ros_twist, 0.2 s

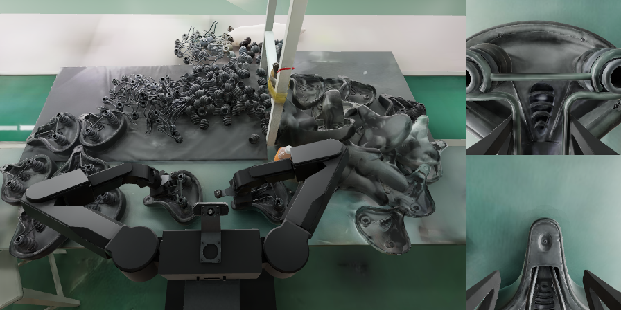R 274 -93 101, -1 4 -100, 98 20 0, 77. L 310 196 99, -2 -49 -87, -99 -9 8, 48. Camera -151 -47 1166, 51 -2 -86, -1 -100 1

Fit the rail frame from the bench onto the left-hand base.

right_twist: {linear: {x: 0.000, y: 0.000, z: 0.000}, angular: {x: 0.00, y: 0.00, z: 0.00}}
right_gripper: {position: 0.078}
left_twist: {linear: {x: 0.000, y: 0.002, z: -0.001}, angular: {x: 0.00, y: 0.00, z: 0.00}}
left_gripper: {position: 0.043}
